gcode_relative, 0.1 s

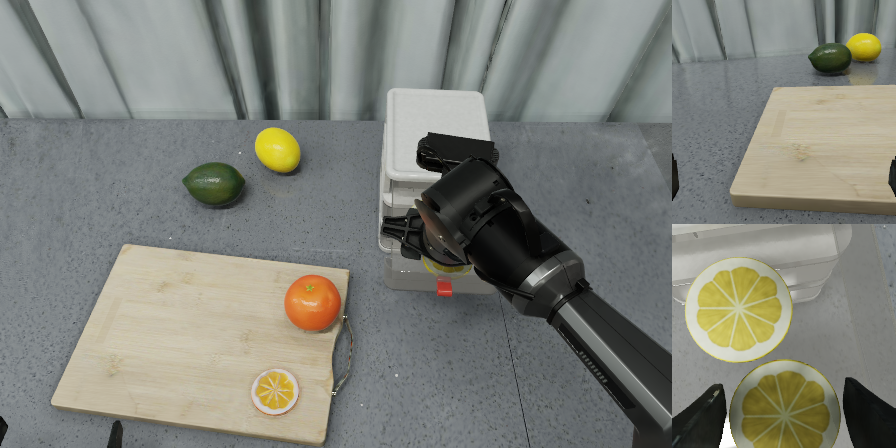R 390 -115 123, 44 -12 -89, -19 -98 4, 57. L 181 289 77, 99 5 -13, 4 -100 -8, 106. Camera 2 4 653, 62 2 -78, 3 -100 0

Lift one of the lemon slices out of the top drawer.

T1 G91 G1 X0.0 Y0.0 Z6.5 A0.0 B-0.9 C-0.1 S52.6
